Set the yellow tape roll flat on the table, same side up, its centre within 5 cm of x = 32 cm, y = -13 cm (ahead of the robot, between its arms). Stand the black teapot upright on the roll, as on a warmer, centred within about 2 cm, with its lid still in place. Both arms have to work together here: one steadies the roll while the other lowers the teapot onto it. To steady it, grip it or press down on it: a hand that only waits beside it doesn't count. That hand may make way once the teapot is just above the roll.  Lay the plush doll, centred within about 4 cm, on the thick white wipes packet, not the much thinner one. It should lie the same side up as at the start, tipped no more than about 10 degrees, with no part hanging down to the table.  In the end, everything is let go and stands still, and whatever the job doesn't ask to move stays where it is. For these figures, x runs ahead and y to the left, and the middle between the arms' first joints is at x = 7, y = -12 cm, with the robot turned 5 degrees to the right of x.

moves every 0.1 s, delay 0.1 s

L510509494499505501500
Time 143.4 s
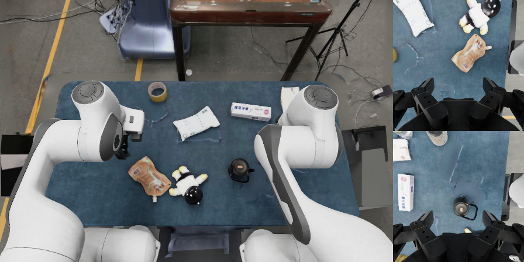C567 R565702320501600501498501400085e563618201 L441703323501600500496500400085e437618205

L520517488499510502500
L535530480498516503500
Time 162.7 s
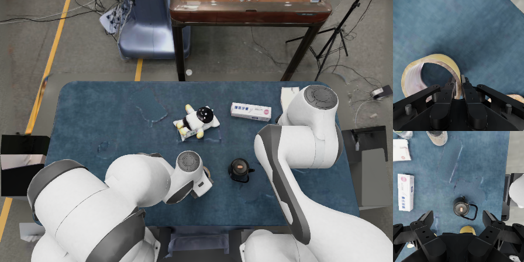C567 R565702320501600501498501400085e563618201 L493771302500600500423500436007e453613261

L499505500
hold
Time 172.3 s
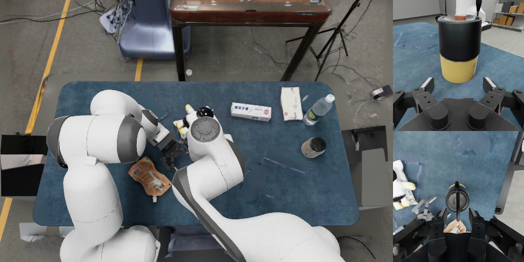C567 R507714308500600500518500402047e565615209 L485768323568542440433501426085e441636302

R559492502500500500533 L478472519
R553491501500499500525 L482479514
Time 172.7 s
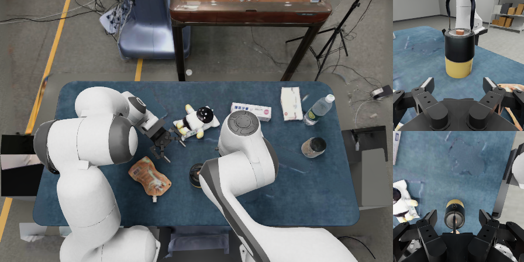C567 R526711309500600500518500402077e568619200 L478760329568542439433501426085e438634300

R515498500 L500499499
R506499500
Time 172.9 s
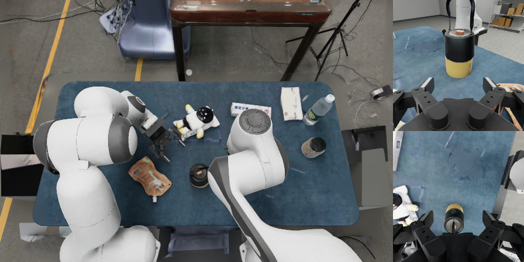C567 R532710309499600500518500402085e569620197 L478760329567542439433501426085e438634300

L499498499
hold
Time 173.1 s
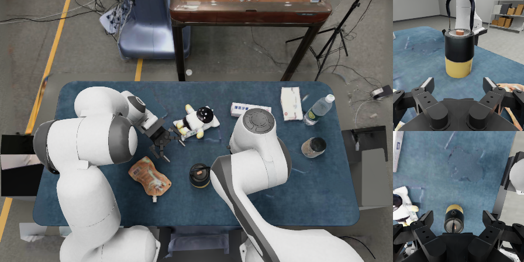C567 R532710309499600500518500402085e569620197 L478760329567542439433500426085e438634300

hold
hold
hold
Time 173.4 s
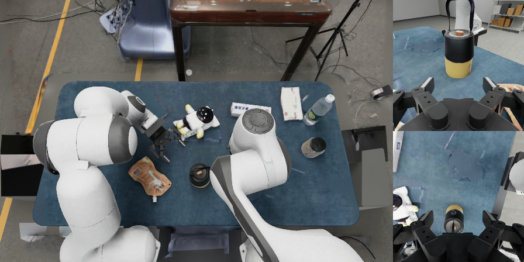C567 R532710309500600500518500402085e569620197 L478759329567542439433500426085e438634300

hold
hold
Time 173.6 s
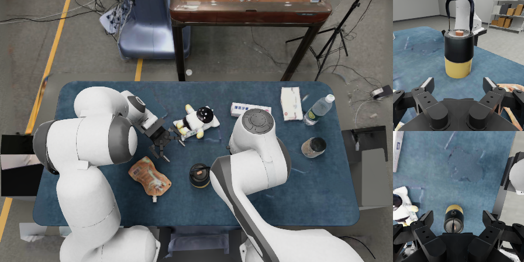C567 R532710309500600500518500402085e569620197 L478759329567542439433500426085e438634299

hold
hold
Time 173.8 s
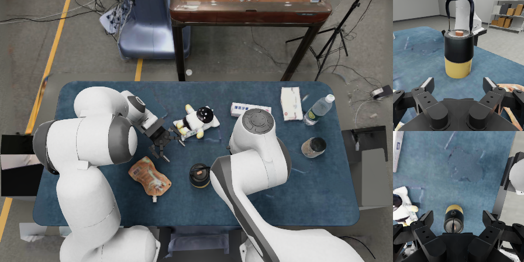C567 R532710309500600500518500402085e569620197 L478759329567542439433500426085e438634299

hold
hold
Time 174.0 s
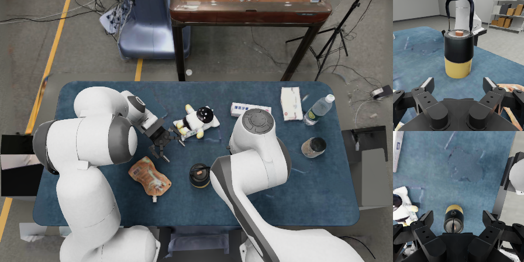C567 R532710309500600500518500402085e569620197 L478759329567542439433500426085e438634299

hold
hold
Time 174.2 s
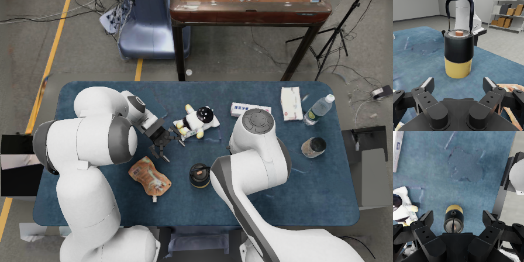C567 R532710309500600500518500402085e569620197 L478759329567542439433500426085e438634299

hold
hold
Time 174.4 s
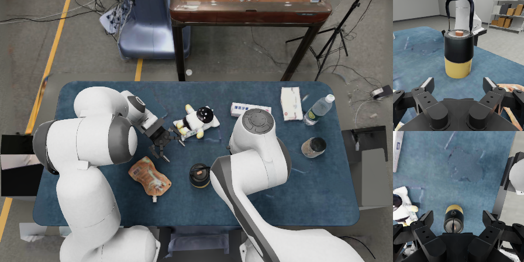C567 R532710309500600500518500402085e569620197 L478759329567542439433500426085e438634299

hold
hold
